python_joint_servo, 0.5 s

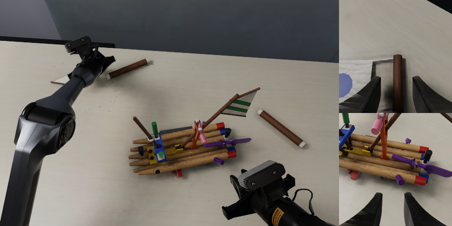R joints 33 53 -11 -76 -5 75, 216 -169 151, 72 41 -56, 50 -87 1, 23. L joints -13 147 -125 35 47 -65, 614 321 30, 52 41 -75, 62 -79 0, 33. Camera -8 -31 734, 55 6 -83, 10 -99 0
right.servo_j([0.568, 0.931, -0.187, -1.332, -0.096, 1.308])
right.gripper.move(0.023)
left.servo_j([-0.219, 2.557, -2.174, 0.605, 0.815, -1.128])
left.gripper.move(0.033)

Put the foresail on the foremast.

left.servo_j([-0.214, 2.606, -2.214, 0.608, 0.802, -1.129])
